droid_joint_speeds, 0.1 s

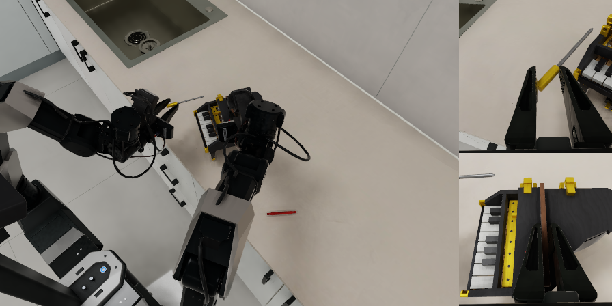R joints 19 119 -94 3 32 -17, 477 -81 135, 52 76 -39, 82 -57 0, 5. L joints -51 115 -67 -32 60 -8, 403 67 127, 97 15 -18, 13 -99 -10, 23. Camera 96 -385 750, 40 33 -85, 63 -77 -1

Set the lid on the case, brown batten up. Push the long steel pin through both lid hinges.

[0.00, 0.00, 0.06, -0.08, 0.00, 0.00, 1.00, 0.00, 0.00, 0.00, 0.00, 0.00, 0.00, 1.00]
